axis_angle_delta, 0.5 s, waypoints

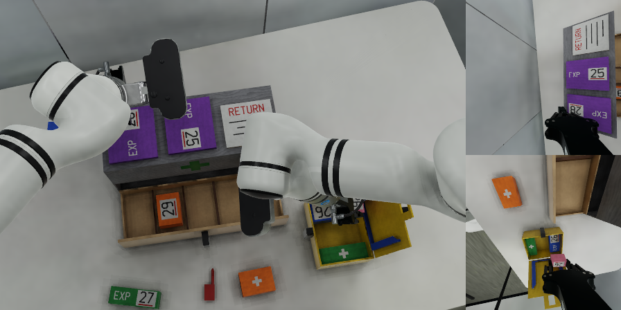R 325 -199 94, -2 -50 -87, 99 -14 6, 39. L 559 128 160, 46 -4 -88, -88 6 -47, 0. Camera 164 37 900, 33 -7 -94, -22 -98 0

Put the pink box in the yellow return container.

right position: -1.7 0.1 -0.7; rotation: -0.65 0.52 0.55 3.1; gripper: 3.5
left position: 0.0 0.0 0.0; rotation: 0.02 -0.15 -0.99 0.1
